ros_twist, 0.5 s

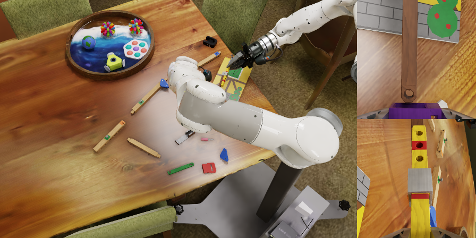R 459 -112 102, 30 91 -31, 29 22 93, 12. L 393 57 85, -16 -47 -87, -87 -35 35, 30. Camera -33 693 1204, 36 -36 -86, -71 -70 0

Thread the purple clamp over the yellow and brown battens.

right_twist: {linear: {x: 0.000, y: 0.000, z: 0.000}, angular: {x: 0.00, y: 0.00, z: 0.00}}
right_gripper: {position: 0.000}
left_twist: {linear: {x: 0.001, y: -0.008, z: 0.001}, angular: {x: 0.00, y: 0.00, z: 0.00}}
left_gripper: {position: 0.000}
